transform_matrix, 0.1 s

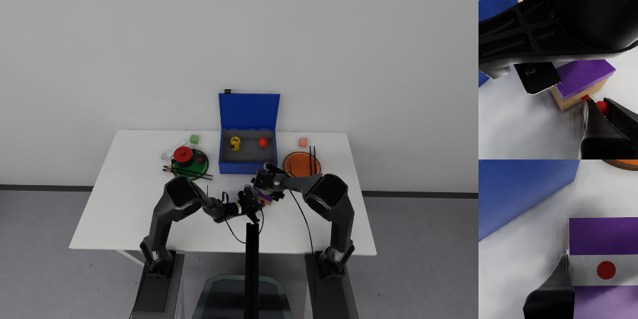R 283 -103 29, 28 -19 -94, -54 -84 1, 65. L 225 -65 22, 38 -74 -56, -89 -46 0, 15. Camera -194 15 988, 55 1 -83, 1 -100 -1
right matrix: 0.797 -0.535 0.280 0.283 -0.500 -0.845 -0.192 -0.103 0.339 0.013 -0.941 0.029; gripper: 0.065
left matrix: 0.254 -0.890 0.380 0.225 -0.495 -0.457 -0.739 -0.065 0.831 0.000 -0.556 0.022; gripper: 0.015

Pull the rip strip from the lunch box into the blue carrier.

right matrix: 0.800 -0.532 0.277 0.284 -0.498 -0.846 -0.190 -0.102 0.335 0.014 -0.942 0.029; gripper: 0.050
left matrix: 0.254 -0.890 0.380 0.214 -0.495 -0.457 -0.739 -0.058 0.831 -0.001 -0.557 0.021; gripper: 0.000
